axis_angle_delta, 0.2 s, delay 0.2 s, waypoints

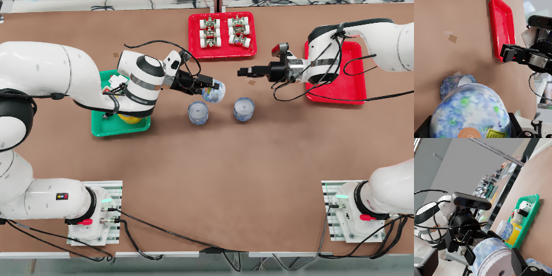R 452 -66 246, 2 100 1, 45 0 -89, 89. L 409 31 192, -1 -83 -56, -17 -55 82, 88. Camera -62 34 1051, 31 2 -95, -2 -100 -3

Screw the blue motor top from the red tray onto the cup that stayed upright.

right position: -0.5 1.2 -3.5; rotation: -0.30 -0.76 0.57 13.9
left position: -2.5 2.5 -2.3; rotation: 0.95 0.21 0.23 23.3; gripper: 4.9
